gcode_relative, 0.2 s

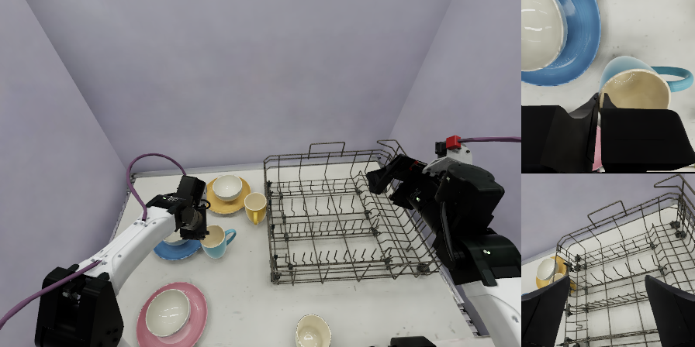R 325 -300 369, 97 -4 -23, -13 -92 -38, 88. L 359 197 122, 43 0 -90, 2 -100 1, 5. Camera -44 15 812, 69 -3 -73, -7 -100 -3

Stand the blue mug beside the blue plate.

T2 G91 G1 X0.5 Y0.3 Z0.6 A0.0 B0.0 C0.0 S0.0
